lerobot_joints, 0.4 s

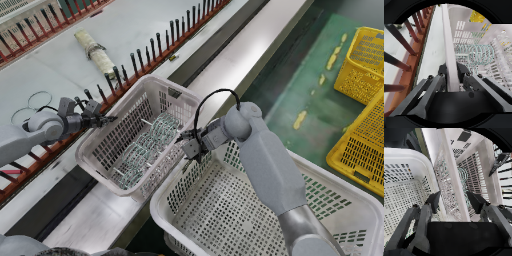R joints -109 -52 87 83 56 31 -71, 473 -40 332, -9 61 -79, 50 72 49, 65. L joints 76 35 -40 -110 -128 21 -6, 568 303 262, 70 -26 -66, -25 -96 11, 23. Camera 124 -191 1078, 51 16 -84, 31 -95 0
{"right_j1.pos": -109.3, "right_j2.pos": -52.5, "right_j3.pos": 86.5, "right_j4.pos": 83.1, "right_j5.pos": 56.1, "right_j6.pos": 31.3, "right_j7.pos": -71.1, "right_grip.pos": 66, "left_j1.pos": 76.4, "left_j2.pos": 34.8, "left_j3.pos": -39.6, "left_j4.pos": -109.9, "left_j5.pos": -127.9, "left_j6.pos": 21.4, "left_j7.pos": -5.7, "left_grip.pos": 23}

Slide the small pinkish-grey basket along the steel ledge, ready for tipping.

{"right_j1.pos": -110.8, "right_j2.pos": -58.0, "right_j3.pos": 88.3, "right_j4.pos": 80.0, "right_j5.pos": 55.5, "right_j6.pos": 35.9, "right_j7.pos": -73.6, "right_grip.pos": 65, "left_j1.pos": 75.6, "left_j2.pos": 35.3, "left_j3.pos": -38.4, "left_j4.pos": -110.4, "left_j5.pos": -127.9, "left_j6.pos": 20.9, "left_j7.pos": -5.3, "left_grip.pos": 0}
